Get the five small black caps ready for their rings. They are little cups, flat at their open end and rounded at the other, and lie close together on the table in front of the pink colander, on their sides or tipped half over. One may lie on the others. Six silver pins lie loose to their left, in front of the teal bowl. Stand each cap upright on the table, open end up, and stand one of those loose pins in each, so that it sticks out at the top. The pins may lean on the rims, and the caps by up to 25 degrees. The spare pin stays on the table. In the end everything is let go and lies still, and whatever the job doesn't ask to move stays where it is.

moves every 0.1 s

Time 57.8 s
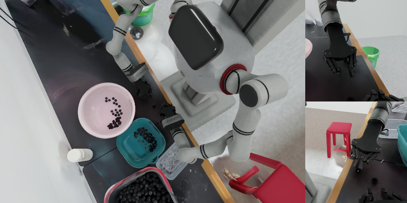C575 R499753321551567446432493427022e480676409 L518753315471547583595500533008e583684257

R492502515501494511500 L505499488492503502500
R492503515502494511500 L505502486489504503500
R492502514502494511500 L506503486488505504500
R493502514503494511500 L505503486488506504500
R492503514503494511500 L506504486487506503500
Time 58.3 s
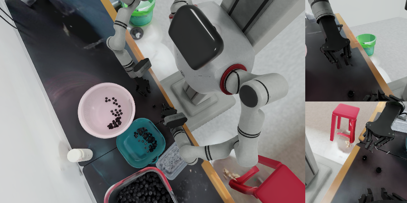C575 R496754327542578453442483420022e478671414 L520753309475560576597511523008e588680253

R492503514502493511500 L505505486487506503500
R492503514502494510500 L505505486488506504500
R492502514503494510500 L504505487488507503500
R492502514503493510500 L503505489488507503500
R492502513503492510500 L502504490488508503500
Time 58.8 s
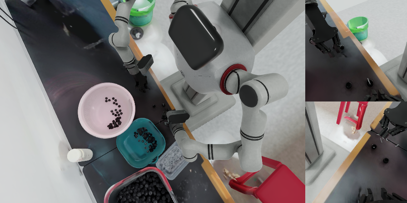C575 R493755334532586461456477413022e475667416 L522755304480574564598519509008e589677249

R493503513503493510500 L503504491488507502500
R494502512503492510500 L501503491488508503500
R494502511504492510500 L501503492488509503500
R494502508504492510500 L500502492488508502500
R495501507504492509500 L501502493488509502500
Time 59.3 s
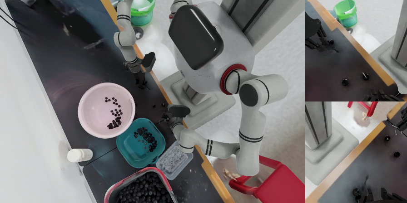C575 R490755339521593470472477407022e473665415 L523756302485585551597523491008e585674246

R496501506504492509500 L502503492488509501500
R497501505504492509500e498503492 L501502493488509501500
R498501504504491509500 L500502494489510501500
R499501504504492508500 L501501495490510500500
R498501503504492508500 L501501494489509500500e482503504
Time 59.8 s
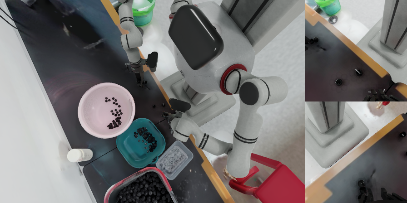C575 R488756342510597479488481403022e471665411 L524757299491593535594519472008e577673245

R498500503505491508500 L500501495489510500500e482504505
R498500503505491508500 L500502496490510500500
R499500503505491508500 L499501495490510500500
R499500503505492508500 L500501495490510499500
R498500502505492507500 L500501496490510498500
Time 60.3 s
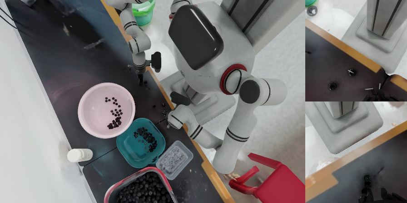C575 R487756344498599489504489401022e469666402 L525758297498598519588511454008e567674247

R498500502506491507500 L500501495490510498500
R498500502506491507500 L499501495490510498500
R499500502505492506500 L499500494491509498500
R498500503504494505500 L499500495493508499500
R499500502502497503500 L499500496496504499500
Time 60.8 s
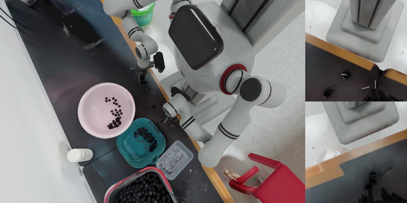C575 R486756346489599497517499402022e468666394 L526759296503600505580501440008e557674251

L499500498
hold
hold
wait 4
R504502501500503500500 L503501503
R507503502500507500500 L507502508
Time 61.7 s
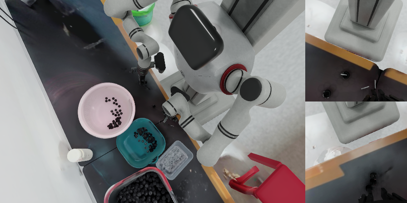C575 R486756346488599498514500401022e469667393 L526759296504600504580500440008e556674252

R510506503501508499500 L509503511
R510507503501508500500 L509503511
R506508502500505500500 L508505509
R502509501 L507507507
R499508501 L503506504
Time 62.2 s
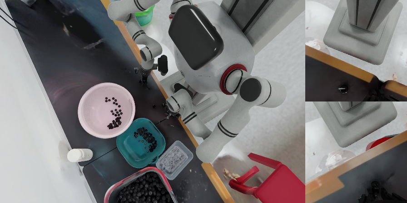C575 R489760347488599499505500400022e472671392 L530761300504600504580499439008e557676254

R499507500 L501506502
R500505500 L500505500
R500504500 L500504501
R500503500500500500488 L499504501
R500501500500500500488 L500504501
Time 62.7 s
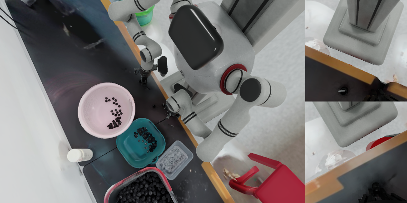C575 R489762347488599499505500400016e472672393 L530763301504600504580499440007e557677255

R500501500500500500493 L500503500499500501493
R500501500500500500495 L501503500499500501494
R500498501500500500495 L501502500
R501494501500500500495 L501502500
R501490501500500500505 L501499500
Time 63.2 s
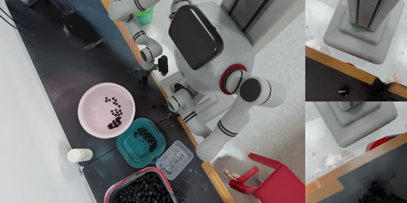C575 R490760347488599499506500400015e472671393 L530763301503600503580500439000e557677255

R499488500 L501496500
R502489497497501497500 L501493500
R505491494494501495500 L500491500
R506494493492503493500 L497490499502496501500
R507495492491504491500 L494490500505493503500
